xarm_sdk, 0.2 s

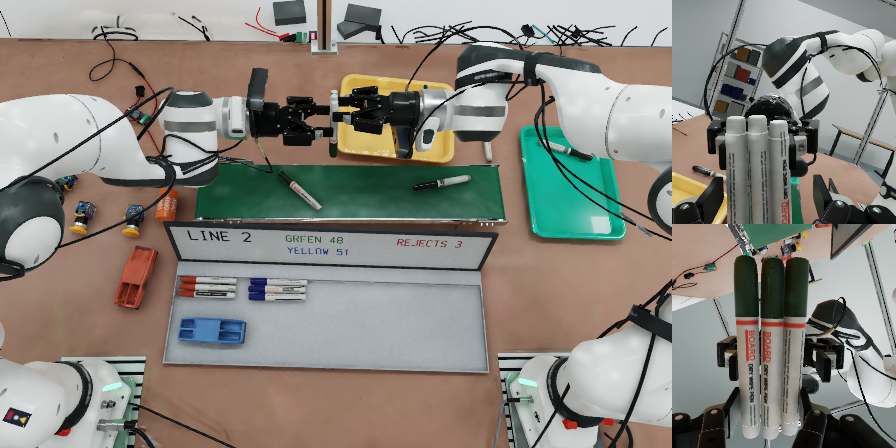R 557 -27 301, 0 100 0, -94 0 34, 51. L 540 -17 279, -1 -100 -1, -94 1 34, 76. Camera 7 3 1092, 34 -3 -94, -1 -100 3
right.set_servo_cartesian([556.6, -27.0, 300.9, 90.0, 69.9, -180.0])
right.set_gripper_position(488)
left.set_servo_cartesian([540.3, -16.9, 279.4, 91.7, -69.9, -2.3])
left.set_gripper_position(724)

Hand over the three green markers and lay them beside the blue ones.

right.set_servo_cartesian([558.4, -28.4, 301.8, 89.3, 69.9, -180.8])
right.set_gripper_position(109)
left.set_servo_cartesian([549.3, -24.2, 275.2, 91.4, -69.9, -1.4])
left.set_gripper_position(344)
